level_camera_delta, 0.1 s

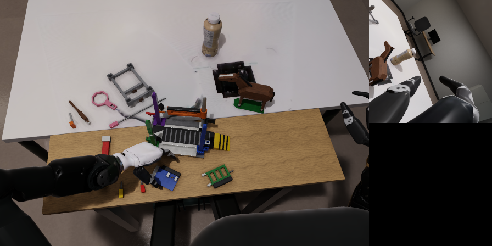R 380 556 339, -59 1 81, 36 -89 28, 27, tips -1 92 171, -1 139 179, -14 100 120, -32 100 120, -50 102 118. L -59 804 243, 50 81 -29, 51 0 86, 82, tips -2 76 169, -9 168 173, 7 102 116, 26 106 115, 44 111 111. Camera 872, 0 90 45, 100 0 0

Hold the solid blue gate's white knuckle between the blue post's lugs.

R500500500500500500504t500500500i500500500r500500500 L494514501502498504498t500500500i500500500
